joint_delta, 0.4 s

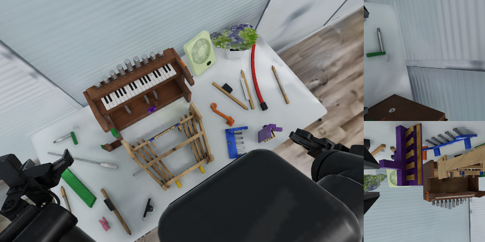R joints 60 -26 -37 -82 91 -50 -70, 90 -441 113, 91 41 0, 1 -2 100, 32. L joints 2 12 15 -133 -22 73 -53, 462 335 213, 78 -22 -59, -26 -96 1, 107. Camera 163 28 848, 26 -16 -95, -52 -85 0

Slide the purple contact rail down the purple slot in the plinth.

R470493527539525522477499
